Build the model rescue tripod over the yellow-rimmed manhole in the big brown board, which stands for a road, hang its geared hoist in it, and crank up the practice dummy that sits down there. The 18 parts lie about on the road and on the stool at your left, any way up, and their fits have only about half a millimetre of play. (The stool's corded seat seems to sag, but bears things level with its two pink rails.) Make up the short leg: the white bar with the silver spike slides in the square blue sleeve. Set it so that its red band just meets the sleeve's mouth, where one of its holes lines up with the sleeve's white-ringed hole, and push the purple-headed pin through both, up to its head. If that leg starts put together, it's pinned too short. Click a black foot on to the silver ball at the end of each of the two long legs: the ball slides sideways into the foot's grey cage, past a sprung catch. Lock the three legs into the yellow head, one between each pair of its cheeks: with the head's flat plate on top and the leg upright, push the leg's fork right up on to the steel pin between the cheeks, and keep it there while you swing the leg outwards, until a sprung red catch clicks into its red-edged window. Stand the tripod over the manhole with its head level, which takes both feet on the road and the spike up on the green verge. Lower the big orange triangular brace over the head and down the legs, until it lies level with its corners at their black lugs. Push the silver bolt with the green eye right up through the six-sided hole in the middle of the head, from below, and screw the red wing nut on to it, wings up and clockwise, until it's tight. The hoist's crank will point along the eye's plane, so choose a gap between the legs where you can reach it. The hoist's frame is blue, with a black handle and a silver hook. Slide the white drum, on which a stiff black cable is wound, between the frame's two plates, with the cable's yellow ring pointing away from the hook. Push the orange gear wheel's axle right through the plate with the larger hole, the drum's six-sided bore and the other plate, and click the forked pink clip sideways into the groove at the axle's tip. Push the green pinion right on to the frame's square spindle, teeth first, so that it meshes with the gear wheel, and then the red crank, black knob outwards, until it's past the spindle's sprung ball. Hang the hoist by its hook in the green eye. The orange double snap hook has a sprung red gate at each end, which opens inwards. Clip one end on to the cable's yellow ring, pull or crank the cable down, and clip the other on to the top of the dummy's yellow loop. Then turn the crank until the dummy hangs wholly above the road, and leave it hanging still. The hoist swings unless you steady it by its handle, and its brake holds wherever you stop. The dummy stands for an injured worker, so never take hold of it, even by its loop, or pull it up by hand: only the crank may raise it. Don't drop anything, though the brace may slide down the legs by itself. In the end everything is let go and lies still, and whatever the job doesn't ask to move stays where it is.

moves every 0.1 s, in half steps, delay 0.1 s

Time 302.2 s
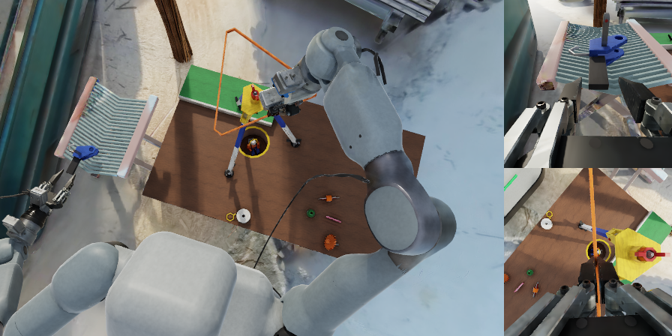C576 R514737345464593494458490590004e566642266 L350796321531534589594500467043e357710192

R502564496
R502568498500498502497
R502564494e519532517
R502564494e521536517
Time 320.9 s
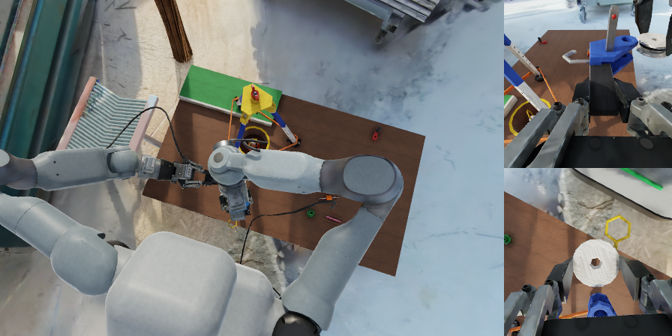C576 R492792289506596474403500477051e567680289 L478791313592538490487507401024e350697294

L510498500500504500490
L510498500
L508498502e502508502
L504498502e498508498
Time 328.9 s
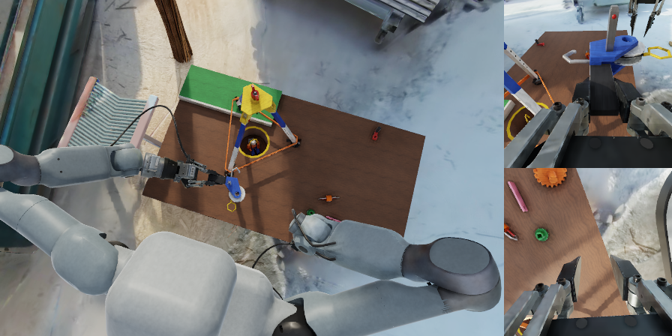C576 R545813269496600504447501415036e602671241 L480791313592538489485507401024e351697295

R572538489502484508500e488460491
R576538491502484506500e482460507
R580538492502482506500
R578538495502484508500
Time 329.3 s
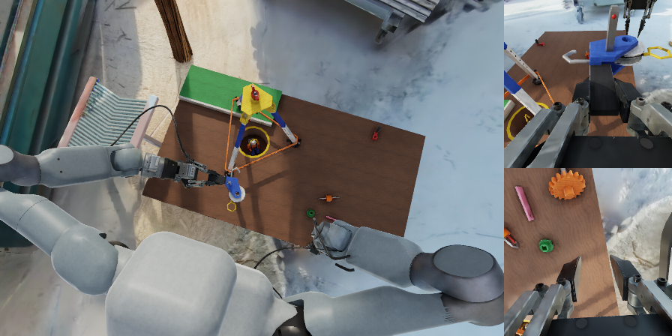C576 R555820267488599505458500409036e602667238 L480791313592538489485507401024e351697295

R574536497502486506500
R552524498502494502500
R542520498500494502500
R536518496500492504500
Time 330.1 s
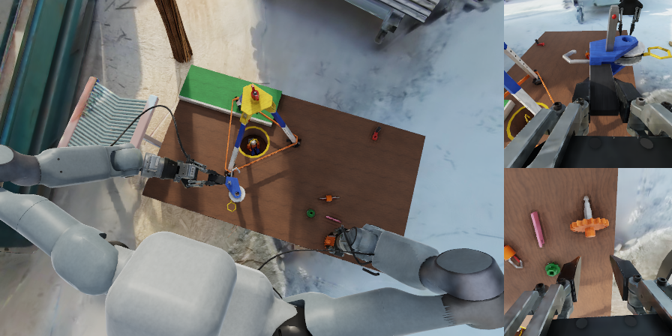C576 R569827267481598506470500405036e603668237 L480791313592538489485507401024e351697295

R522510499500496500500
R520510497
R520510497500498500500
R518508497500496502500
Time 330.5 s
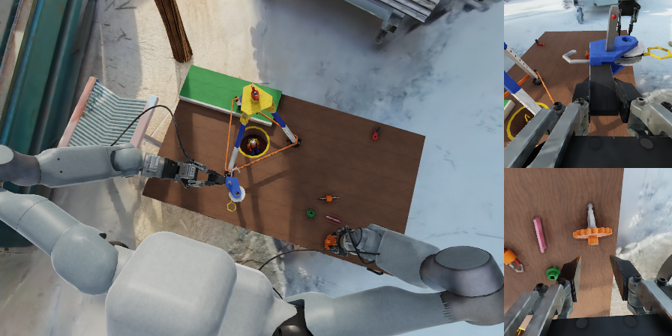C576 R572829267479598506474500404036e603669238 L480791313592538489485507401024e351697295

R514506497
R512506497
R506504498
R506502498
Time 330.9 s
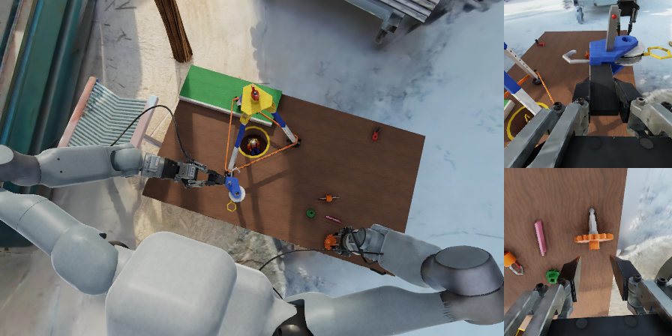C576 R573829267479598506474500403036e603669238 L480791313592538489485507401024e351697295

R506502500
R504502500
R504502500
R504502498
R504502498
R504502500
R504502500
R504502500
R504500500
R504500500
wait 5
R502506500
R500512500498498498500
R498514500
R496512504
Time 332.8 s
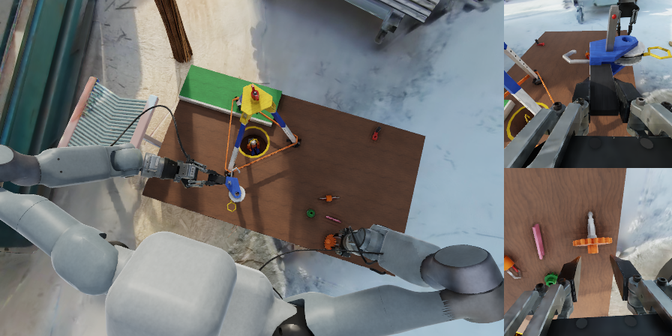C576 R574831266479598504475499403036e603671239 L480791313592538489485507401024e351697295

R498514504500498500500
R498514504500496498500
R498512502
R496512502
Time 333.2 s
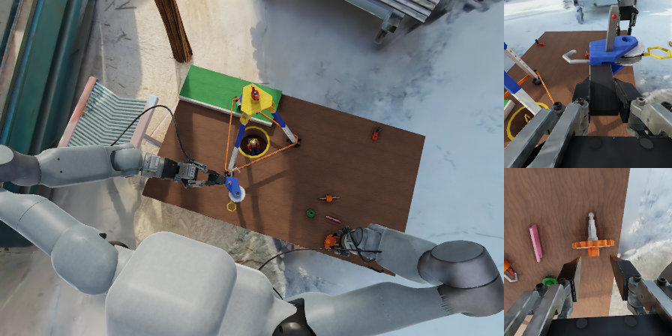C576 R573834266480598504476499403036e603673241 L480791313592538489485507401024e351697295

R498512502
R498514502
R498514502
R496512502
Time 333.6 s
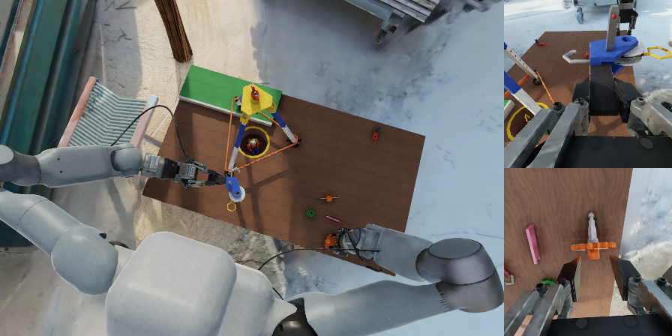C576 R573836266480598504476499403036e604675243 L480791313592538489485507401024e351697295

R496512504
R496514504
R498514502
R498512502
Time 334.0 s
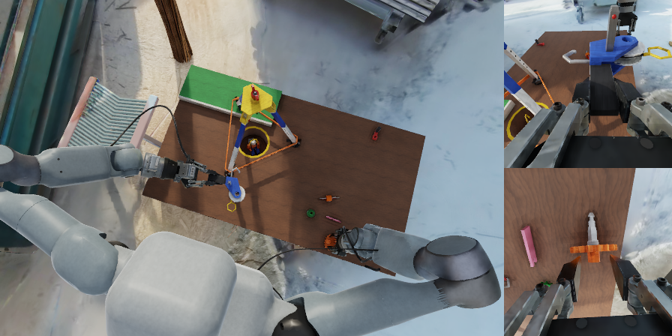C576 R572839266480598504476499403036e604678244 L480791313592538489485507401024e351697295

R496512502
R496512504
R498508502498500500465
R500504504500500500465
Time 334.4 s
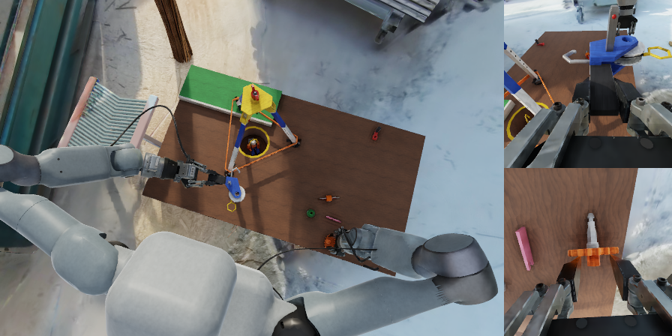C576 R572841267480598503476499403020e604679245 L480791313592538489485507401024e351697295

R500502502500498500475
R498500502500498500487
R498500502500500500487
R498500502500500500487
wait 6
R494456502500498502490
R490412504500498504490
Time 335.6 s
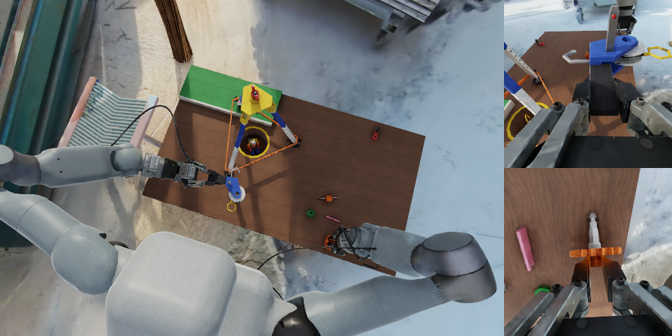C576 R572838267480598502477498403014e603676244 L480791313592538489485507401024e351697295

R467392516505496512490
R447398518505494518490
R439402521503494520490
R441402523503494520490e473432473
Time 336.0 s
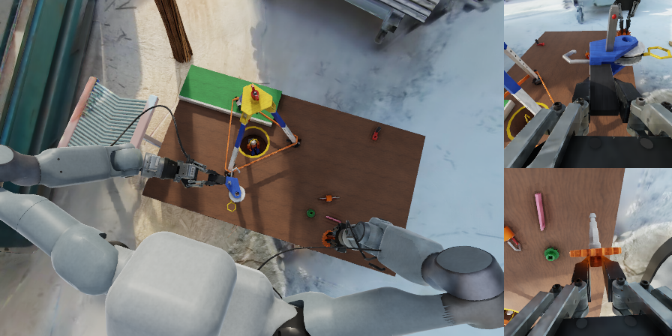C576 R564818270470595504480497402014e600662236 L480791313592538489485507401024e351697295

R439404525505492520490e473438475
R439406523505492522490
R433410525505492524490
R431414529505490524490
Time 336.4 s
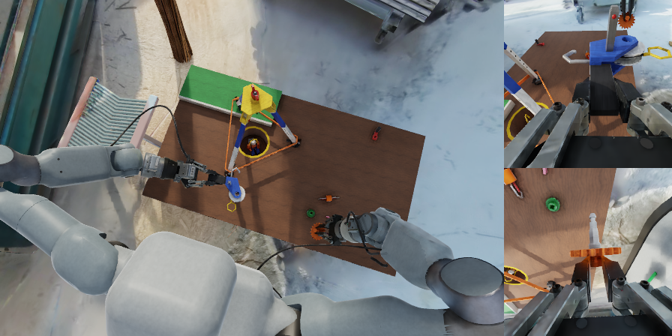C576 R551799275455589504485497401014e596652231 L480791313592538489485507401024e351697295

R425416531505490524490
R423418531505490526490
R419422532505488528490
R420426536507488528490
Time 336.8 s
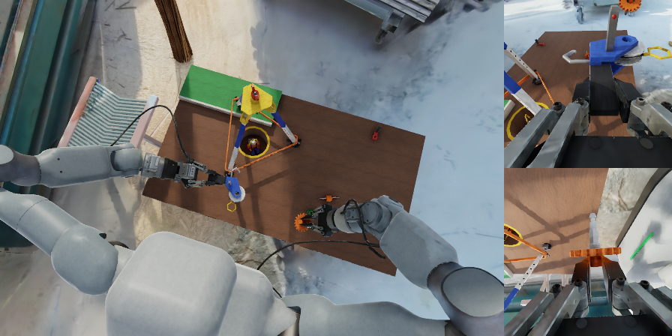C576 R535782281439579502493497400014e595649228 L480791313592538489485507401024e351697295

R430444535507490524490
R437458529505492522490
R439464525503492522490e522538509
R463480516503496514490e524536495
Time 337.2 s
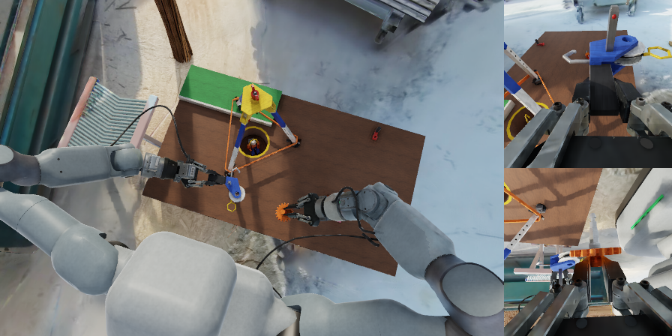C576 R522772287427568500500500400014e596652230 L480791313592538489485507401024e351697295

R461482520503496514490
R447476522503494520490
R437472527505492524490e517544529
R463486516503494514490e520542509
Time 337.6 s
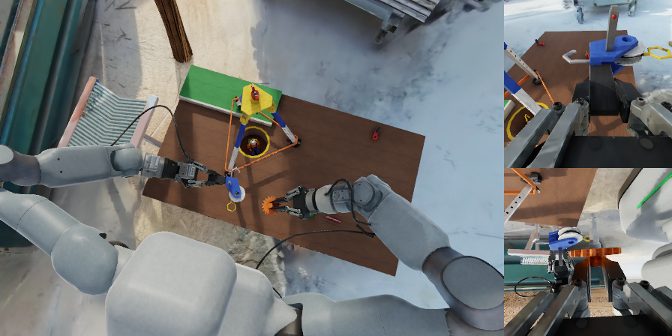C576 R512768291419559499503502400014e599659234 L480791313592538489485507401024e351697295

R459494520503494514490
R443496527505492520490
R437498525503492522490e510560550
R463502516503496514490e517558519
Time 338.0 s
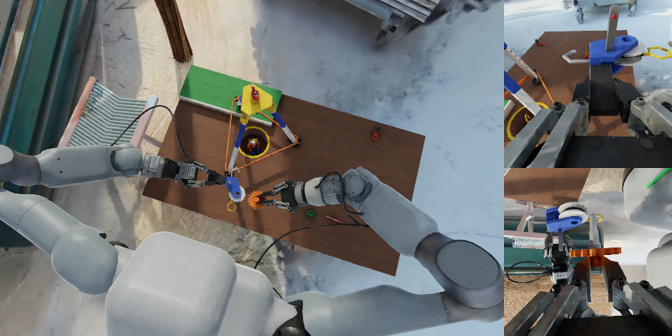C576 R502766295412548495508505400014e601667241 L480791313592538489485507401024e351697295

R471506515503498512490
R471508517503496512490
R471508515501496512490e507550524
R477508513502498508490e512554507
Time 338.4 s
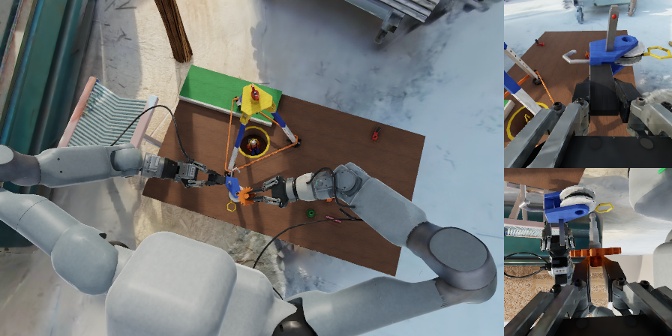C576 R496768297409541493510507401014e602675247 L480791313592538489485507401024e351697295

R480506511502500508490
R484502509502498506490
R488504507500498504490
R488502509500498504490e510540496
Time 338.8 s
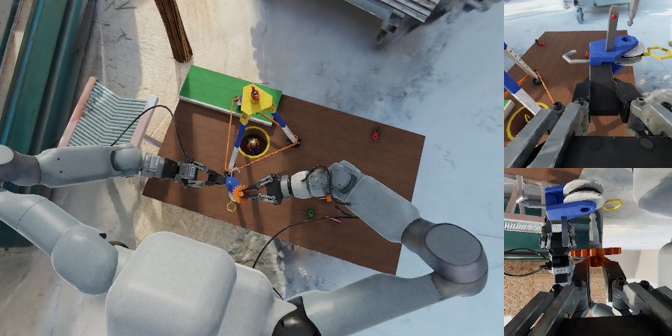C576 R492769299408537492512508401014e603683249 L480791313592538489485507401024e351697295

R488504507500500506490e514548489
R488502509502500506490
R492502506
R496500504e504518496
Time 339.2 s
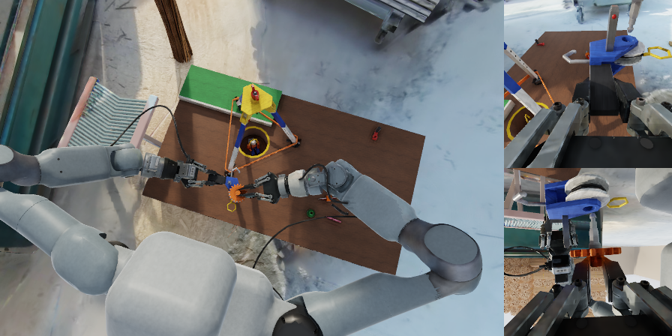C576 R490769299407535492512508401014e604688249 L480791313592538489485507401024e351697295

Re508518490
hold
hold
hold
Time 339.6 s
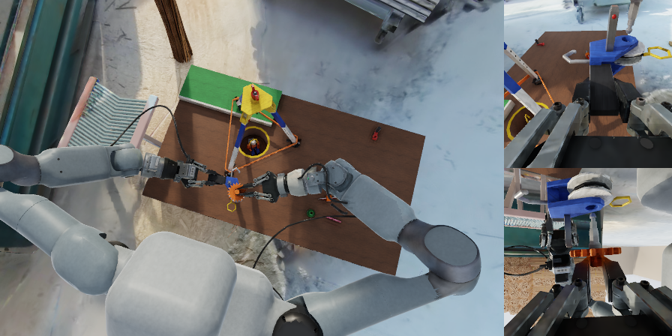C576 R490769300407535492512509401014e604690249 L480791313592538489485507401024e351697295

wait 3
R498502502498494502490
R498506502498486502490
R498506506500490500490
R500502508e502514500
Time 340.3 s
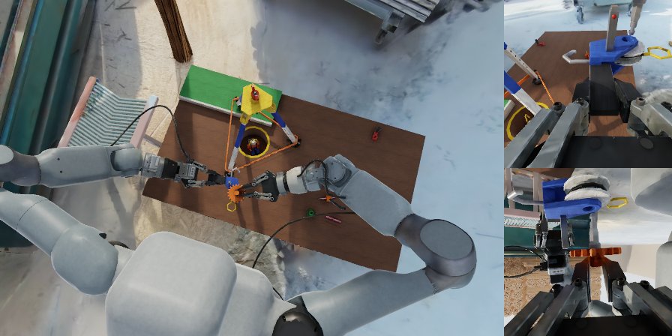C576 R490770300407534486518508402014e603691251 L480791313592538489485507401024e351697295

Re506514492
hold
hold
R500506502
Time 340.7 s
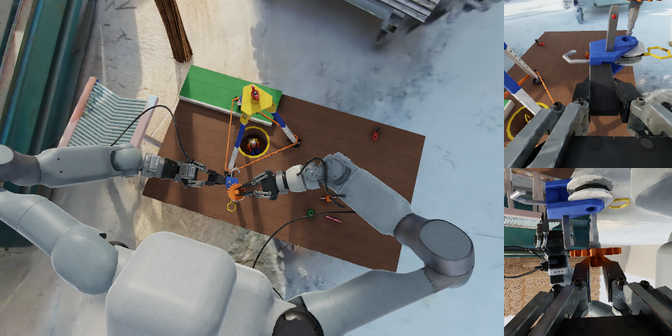C576 R490770300407534486518508402014e604692252 L480791313592538489485507401024e351697295

R500512502
R500512502
R500510502e506528492
R498512502e507534488
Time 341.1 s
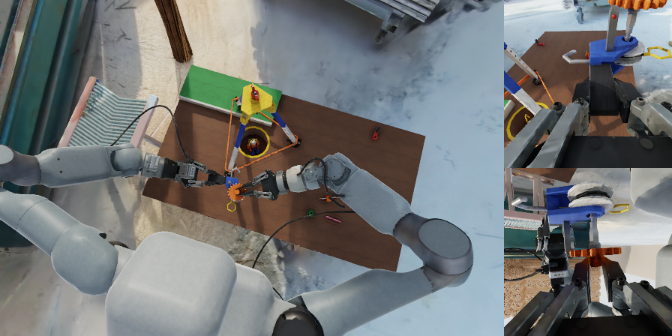C576 R490772300407535485518508402014e604694251 L480791313592538489485507401024e351697295

R498510504
R498510502
R500512502
R498510500
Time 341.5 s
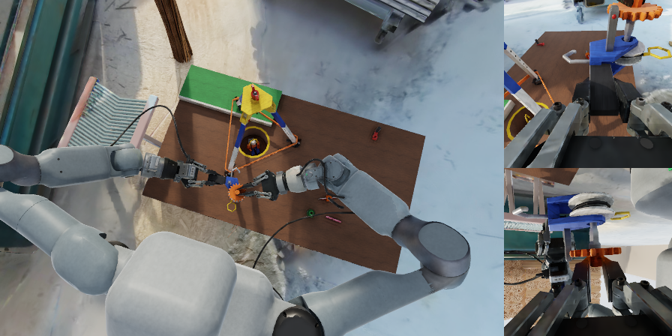C576 R490775300407534486518508402014e604698251 L480791313592538489485507401024e351697295

R498510502e502516498
R498512502e502518498
R500510502
R500510502
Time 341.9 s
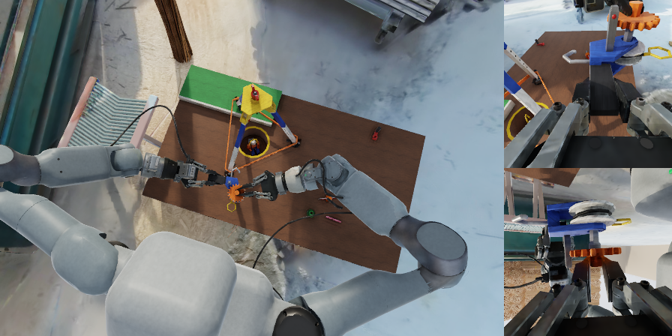C576 R490777300407534486518508402014e604700251 L480791313592538489485507401024e351697295

R498512502
R498510502
R498512502
R500514502
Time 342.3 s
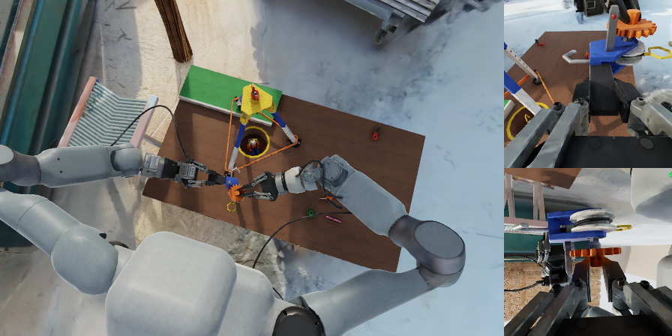C576 R489779301407534486518508402014e604702251 L480791313592538489485507401024e351697295

R500512502
R500512502
R500516502
R500516502
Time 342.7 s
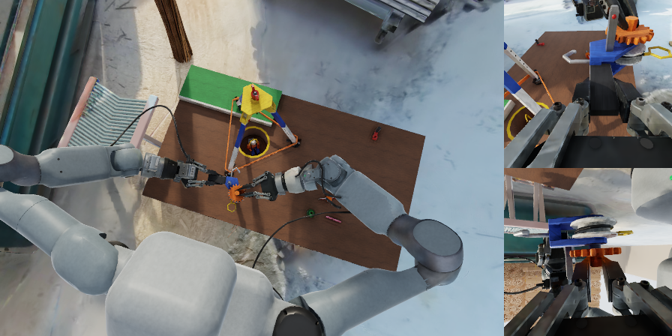C576 R489781301407534486518508402014e603703252 L480791313592538489485507401024e351697295

R500508500
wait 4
R500500500
hold
hold
hold
R500500500500500500514
R500500500500500500514
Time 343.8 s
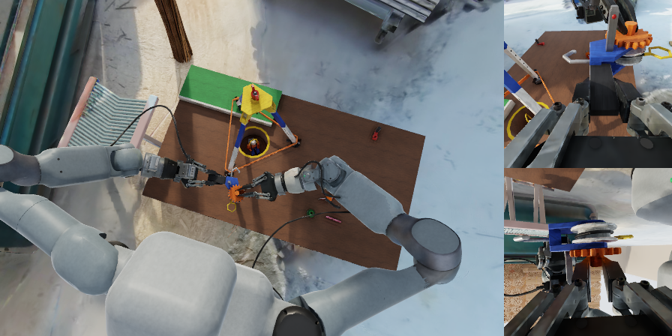C576 R489782301407534486518508402019e603703253 L480791313592538489485507401024e351697295

R500500500500500500512
R500500500500500500505
hold
hold
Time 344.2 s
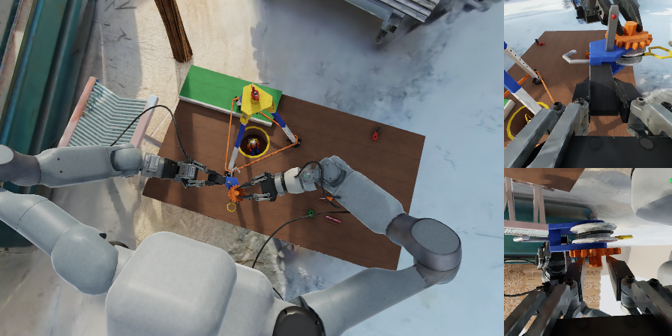C576 R489782301407534486518508402027e604702252 L480791313592538489485507401024e351697295

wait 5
R526484503
R552470506498502500500
R563464513498504500500 L500504502
R550488508486512503500 L498504502
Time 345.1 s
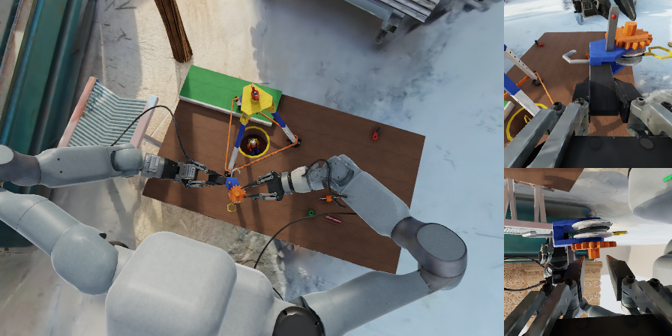C576 R497777301407534486517507402027e605701248 L480790313592537489485507401024e351697295

R542508500476520505500 L498504502
R540524492470524503500 L498504502
R536524492470524503500 L498504502
R534522492470524505500 L498504502
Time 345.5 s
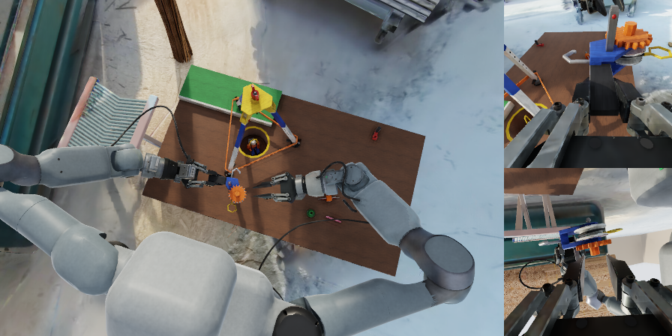C576 R505780302405530495502488401027e608701241 L480790313592537489485507401024e351697295

R536524490470524505500 L498502504
R536524490472522503500 L512478491508502492490
R534522490472522503500e505492482 L527452481511504481490
R520512495482514503500e502488498 L521460483507502486490
